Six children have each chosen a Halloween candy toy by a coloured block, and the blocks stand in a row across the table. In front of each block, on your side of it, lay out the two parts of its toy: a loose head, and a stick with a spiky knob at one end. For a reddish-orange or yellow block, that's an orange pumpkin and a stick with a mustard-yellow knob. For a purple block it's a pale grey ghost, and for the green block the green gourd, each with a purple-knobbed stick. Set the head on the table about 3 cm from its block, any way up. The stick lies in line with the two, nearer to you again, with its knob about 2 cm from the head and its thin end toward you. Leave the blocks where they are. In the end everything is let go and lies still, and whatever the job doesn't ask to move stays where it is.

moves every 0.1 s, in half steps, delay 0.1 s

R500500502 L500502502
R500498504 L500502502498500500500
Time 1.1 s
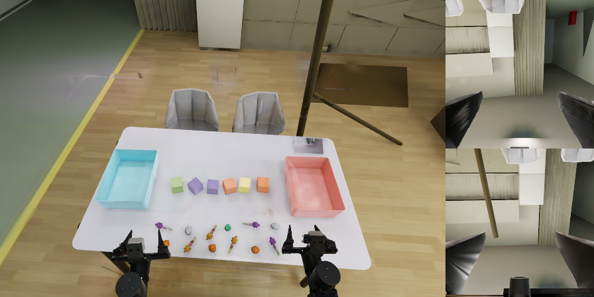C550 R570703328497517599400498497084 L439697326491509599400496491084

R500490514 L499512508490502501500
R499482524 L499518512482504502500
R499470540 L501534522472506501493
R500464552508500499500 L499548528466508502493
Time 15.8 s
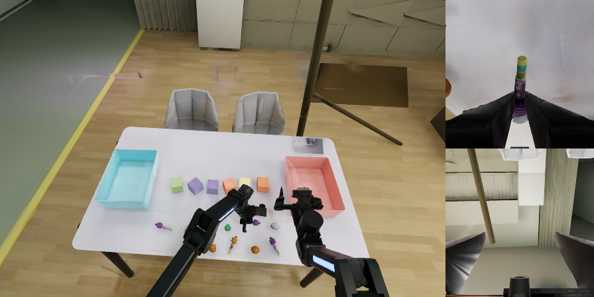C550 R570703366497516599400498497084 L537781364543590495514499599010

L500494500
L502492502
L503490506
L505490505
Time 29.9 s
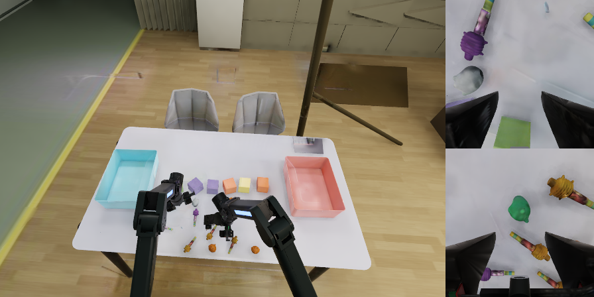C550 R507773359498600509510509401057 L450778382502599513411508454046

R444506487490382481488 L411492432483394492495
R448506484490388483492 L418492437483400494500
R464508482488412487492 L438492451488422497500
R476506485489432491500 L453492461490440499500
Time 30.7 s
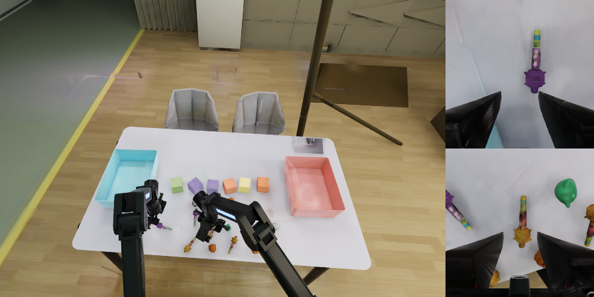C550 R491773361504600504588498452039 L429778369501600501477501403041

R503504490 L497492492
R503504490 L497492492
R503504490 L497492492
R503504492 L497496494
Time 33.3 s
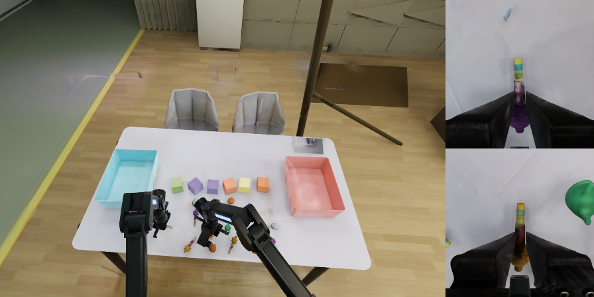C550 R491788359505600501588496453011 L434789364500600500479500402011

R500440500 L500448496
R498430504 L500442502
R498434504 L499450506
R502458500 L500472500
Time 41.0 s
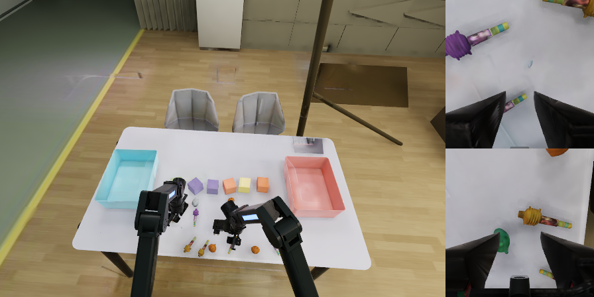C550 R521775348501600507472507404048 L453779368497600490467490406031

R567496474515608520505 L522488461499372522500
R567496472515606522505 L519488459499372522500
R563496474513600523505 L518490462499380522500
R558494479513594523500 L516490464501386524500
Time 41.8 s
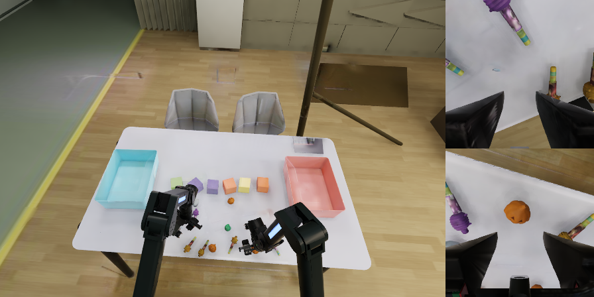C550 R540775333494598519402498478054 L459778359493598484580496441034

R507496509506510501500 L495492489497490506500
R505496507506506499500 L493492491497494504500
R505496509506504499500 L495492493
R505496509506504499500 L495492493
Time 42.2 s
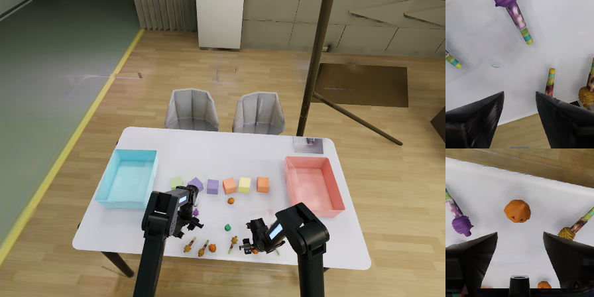C550 R541774333493598520401496486054 L459778358492598483586498449034

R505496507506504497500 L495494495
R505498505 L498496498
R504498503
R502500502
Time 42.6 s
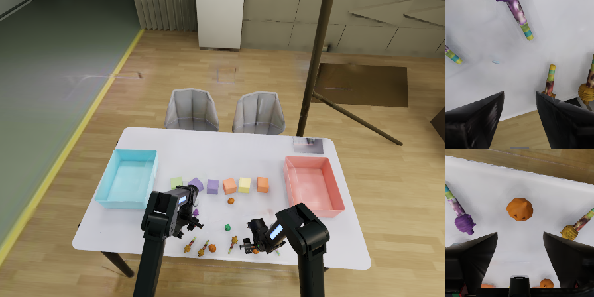C550 R541774334494597522401497487054 L459777357491598482586498449034

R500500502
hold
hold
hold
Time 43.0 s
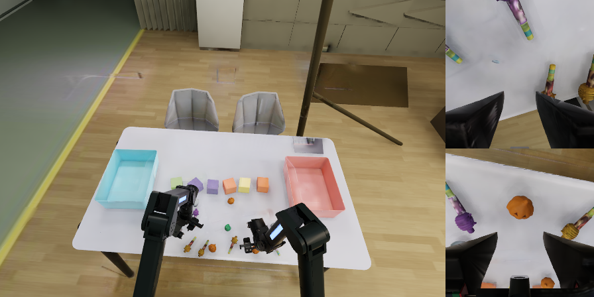C550 R541774334494597523401497488054 L459777357491598482586498449034

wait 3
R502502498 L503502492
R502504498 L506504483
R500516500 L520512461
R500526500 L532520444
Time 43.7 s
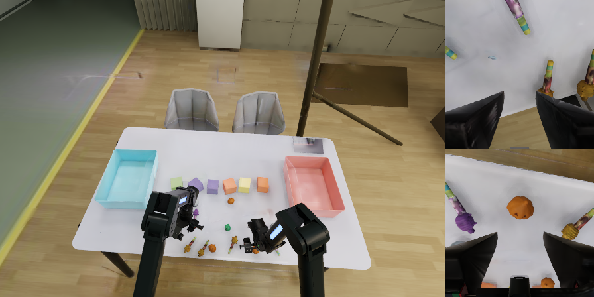C550 R541774334494597523401497488054 L459778354491598481586498450034

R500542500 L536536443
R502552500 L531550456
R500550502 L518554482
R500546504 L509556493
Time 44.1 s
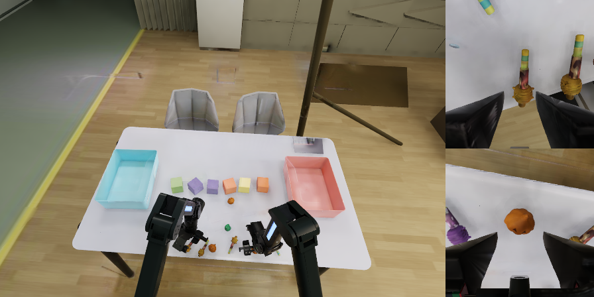C550 R541782334495597523401497488054 L464784344490598481586499449034

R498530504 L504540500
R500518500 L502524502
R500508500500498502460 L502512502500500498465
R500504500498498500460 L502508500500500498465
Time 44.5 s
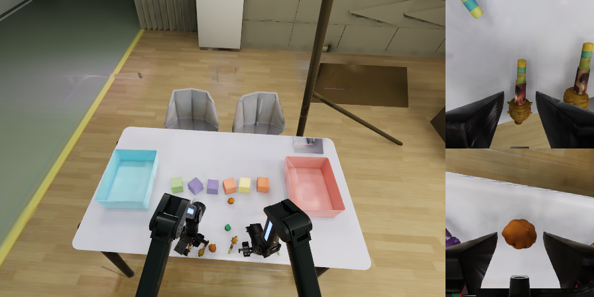C550 R541787334494597523401497488048 L465790344490598482586499450028

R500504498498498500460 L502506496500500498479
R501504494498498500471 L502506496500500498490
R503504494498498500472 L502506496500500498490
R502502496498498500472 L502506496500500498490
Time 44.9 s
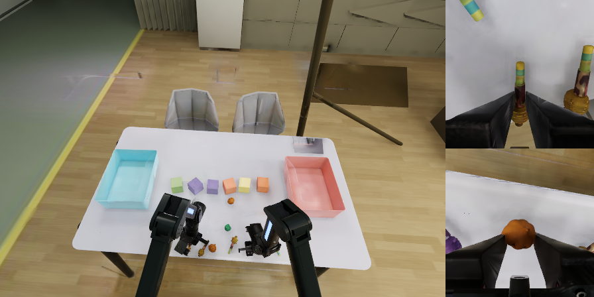C550 R541787335494597524401497488029 L465790344490598483586499450011

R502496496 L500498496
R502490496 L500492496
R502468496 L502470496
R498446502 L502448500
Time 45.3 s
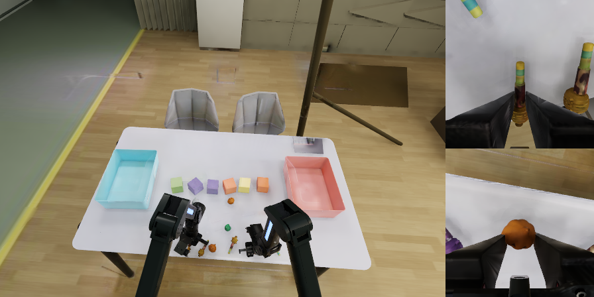C550 R542786333494597522401497487029 L465790344491598482586499450011

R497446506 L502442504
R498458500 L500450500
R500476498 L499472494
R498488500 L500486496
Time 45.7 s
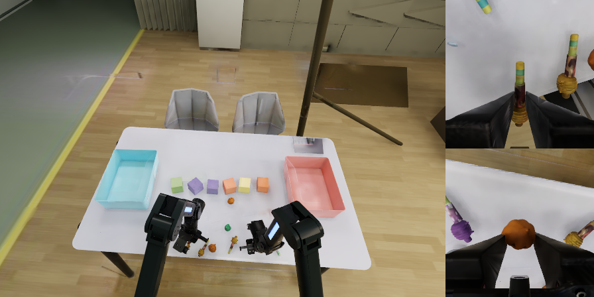C550 R542778334494597522401497487029 L465781344491598483587499450011

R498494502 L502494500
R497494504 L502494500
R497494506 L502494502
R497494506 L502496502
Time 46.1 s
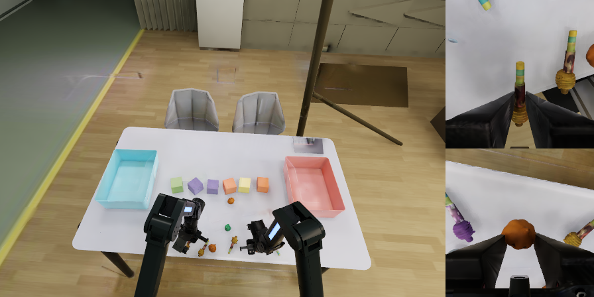C550 R542777333494597522401497487029 L465780344491598482586499450011

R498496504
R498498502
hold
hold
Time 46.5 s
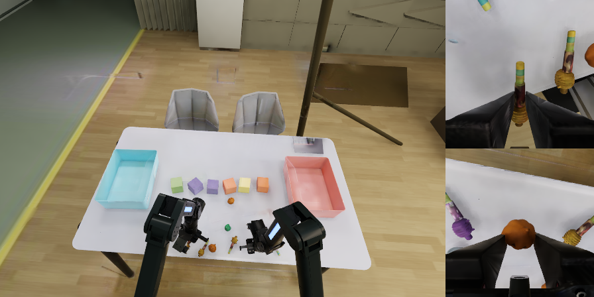C550 R541777334494597522401497487029 L465780344491598482586499450011

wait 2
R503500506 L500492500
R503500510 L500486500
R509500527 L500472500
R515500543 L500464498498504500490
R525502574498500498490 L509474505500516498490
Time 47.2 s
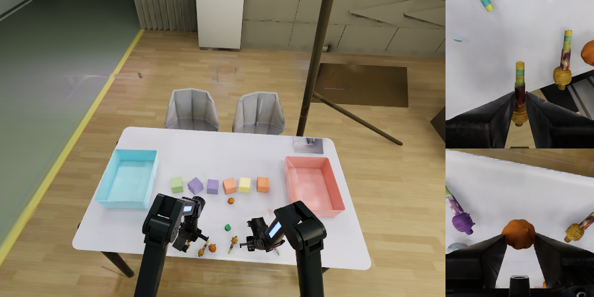C550 R542776338494597524401497488029 L465776344491598483586499449011

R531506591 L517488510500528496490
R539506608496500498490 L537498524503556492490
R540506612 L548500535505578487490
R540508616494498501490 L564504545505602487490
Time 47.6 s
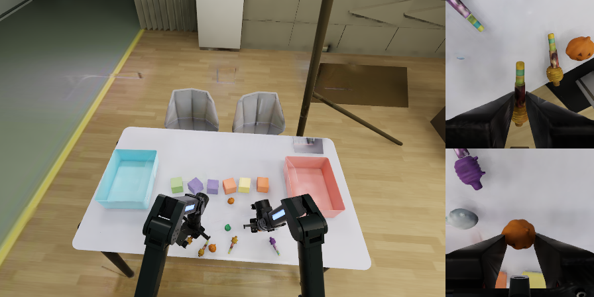C550 R548776359495597525400497491029 L471773348492599486572496430011

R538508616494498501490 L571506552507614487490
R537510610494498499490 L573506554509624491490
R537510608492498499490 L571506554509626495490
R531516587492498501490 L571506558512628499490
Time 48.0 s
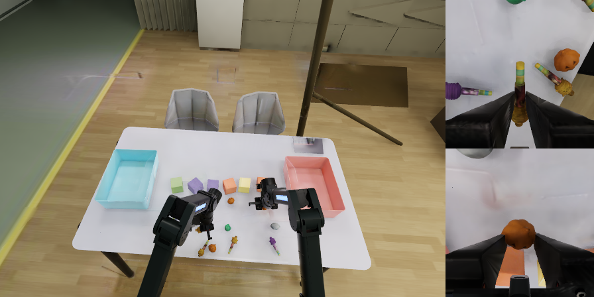C550 R556775385496596526400498493029 L487772357495600496509496400011

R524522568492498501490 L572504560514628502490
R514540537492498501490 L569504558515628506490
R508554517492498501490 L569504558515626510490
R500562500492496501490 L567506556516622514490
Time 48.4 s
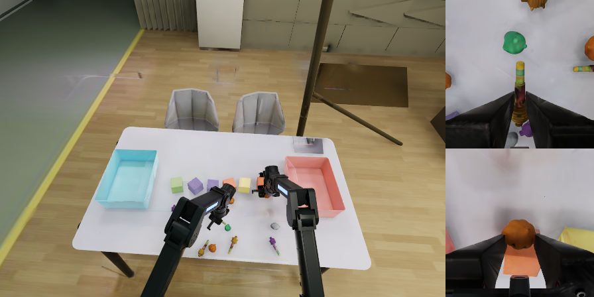C550 R560777399496597526400498494029 L501772365498600506443504418011

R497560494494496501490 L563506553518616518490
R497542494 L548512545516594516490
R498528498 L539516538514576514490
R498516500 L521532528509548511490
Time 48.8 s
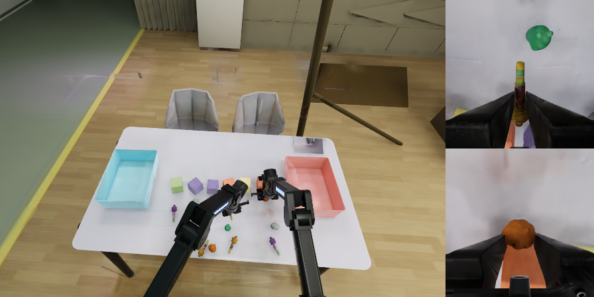C550 R560785399496597522400498493029 L514773373500599517402503481011

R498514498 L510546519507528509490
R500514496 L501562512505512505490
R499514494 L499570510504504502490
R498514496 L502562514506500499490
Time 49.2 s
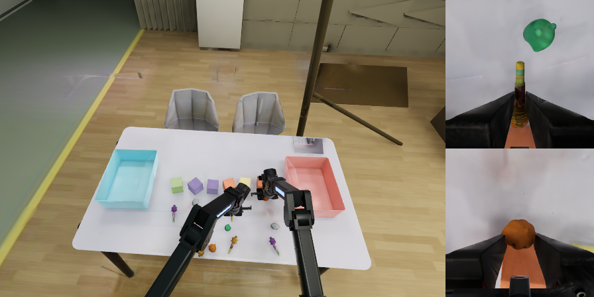C550 R560786400496597523400498493029 L516781373498599517400498499011

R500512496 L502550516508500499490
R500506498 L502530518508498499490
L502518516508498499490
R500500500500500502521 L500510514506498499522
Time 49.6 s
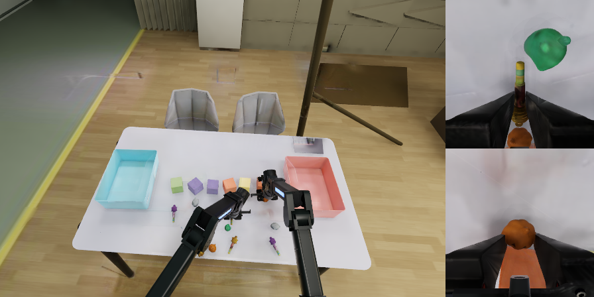C550 R560787399495597522400497492029 L516789373498598517400498500011

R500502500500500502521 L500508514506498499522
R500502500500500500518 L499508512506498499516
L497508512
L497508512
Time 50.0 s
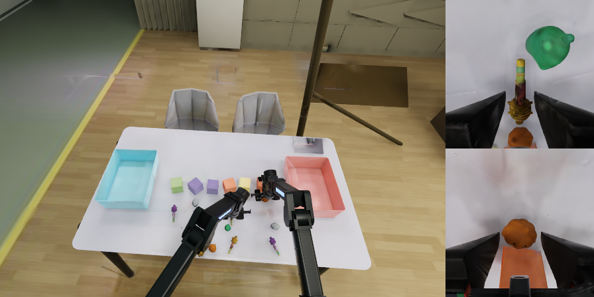C550 R560787399495597522400496492049 L516789374499598518400499500031

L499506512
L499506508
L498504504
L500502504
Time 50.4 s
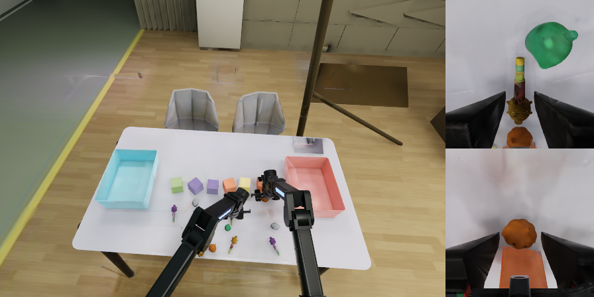C550 R560787399495597522400496492049 L516790375499598520400499499031

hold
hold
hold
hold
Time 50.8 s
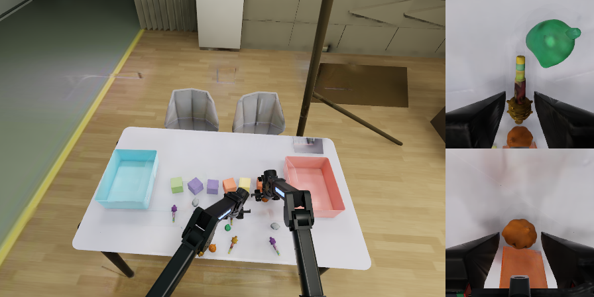C550 R560787399495597522400497492049 L516790375499598520400499499031

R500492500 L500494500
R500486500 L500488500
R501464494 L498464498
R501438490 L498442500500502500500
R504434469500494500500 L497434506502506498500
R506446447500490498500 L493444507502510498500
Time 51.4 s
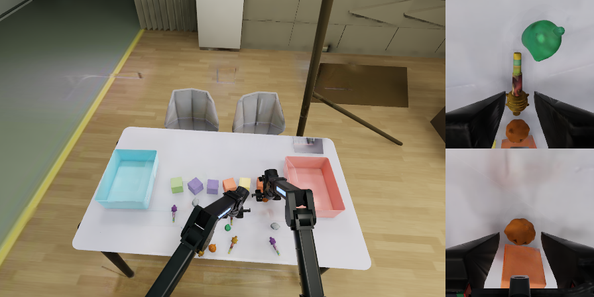C550 R561782396495598520400497492049 L515785375498598520400498499031

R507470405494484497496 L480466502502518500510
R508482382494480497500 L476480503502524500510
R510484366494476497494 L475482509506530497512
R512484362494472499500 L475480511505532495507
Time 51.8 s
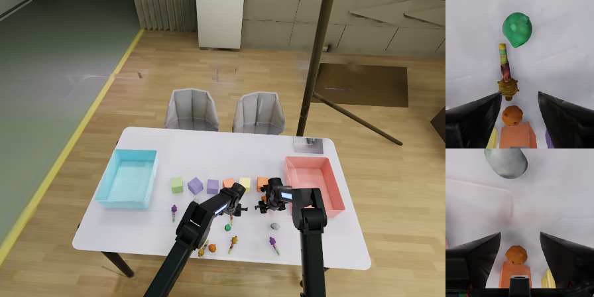C550 R562778375496599513402498482046 L510780374499598520400497509041

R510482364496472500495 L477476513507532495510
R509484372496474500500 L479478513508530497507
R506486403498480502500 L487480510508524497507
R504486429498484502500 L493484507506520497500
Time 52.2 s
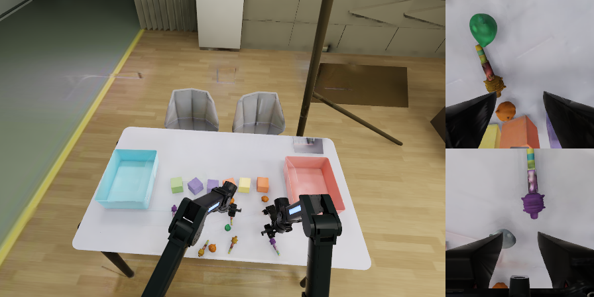C550 R566776347495600505406497466040 L504778376504597523403498526052

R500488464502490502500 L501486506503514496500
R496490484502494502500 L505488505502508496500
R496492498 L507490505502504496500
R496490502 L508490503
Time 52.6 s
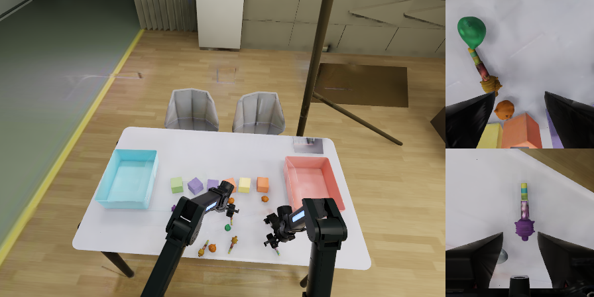C550 R567775339495600504408497461040 L502777376505597523405497532055

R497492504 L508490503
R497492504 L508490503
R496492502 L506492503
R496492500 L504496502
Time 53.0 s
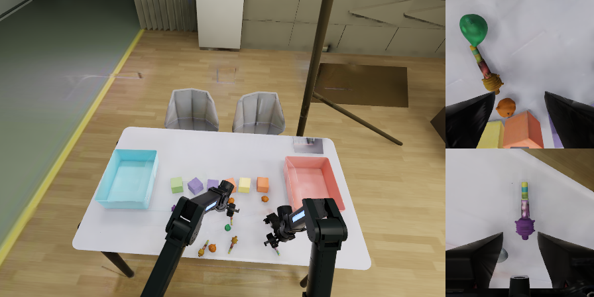C550 R566775339495600504408497461040 L503776376506597524405498532055

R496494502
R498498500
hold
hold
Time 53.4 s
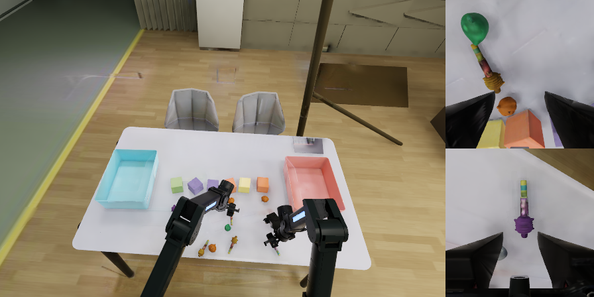C550 R566774339494600505408497461040 L503776377507597524406499533055

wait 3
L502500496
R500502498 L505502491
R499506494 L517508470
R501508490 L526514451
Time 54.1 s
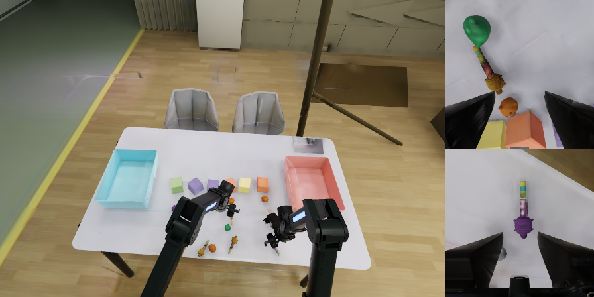C550 R566774339494600505408497461040 L504776375507597524406499533055

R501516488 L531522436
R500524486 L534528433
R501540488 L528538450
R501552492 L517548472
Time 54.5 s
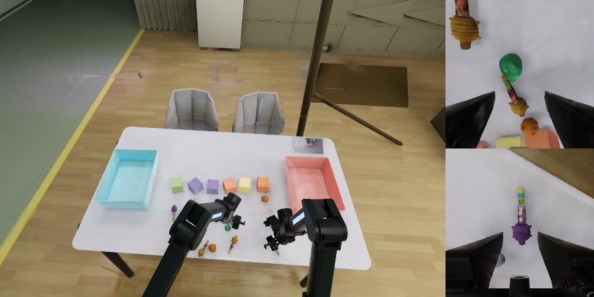C550 R566777337494600505408497461040 L510781362508597523406499535055

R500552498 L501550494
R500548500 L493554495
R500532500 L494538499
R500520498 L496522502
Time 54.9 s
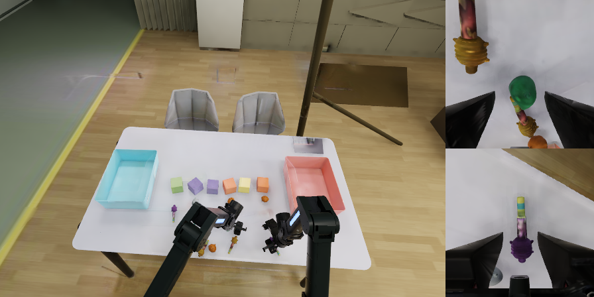C550 R566785337494600506408497461040 L512789360508597524406500534055

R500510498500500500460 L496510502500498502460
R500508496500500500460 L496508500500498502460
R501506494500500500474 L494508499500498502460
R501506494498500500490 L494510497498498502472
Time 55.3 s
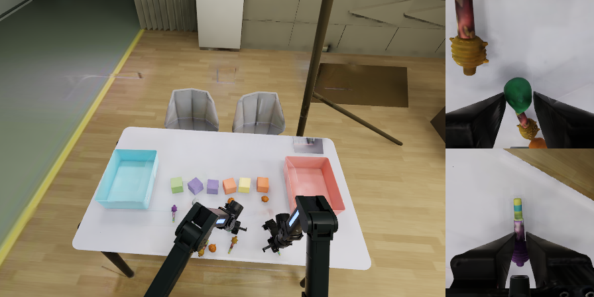C550 R566787337494600507408497461012 L512790360509597524406500534029

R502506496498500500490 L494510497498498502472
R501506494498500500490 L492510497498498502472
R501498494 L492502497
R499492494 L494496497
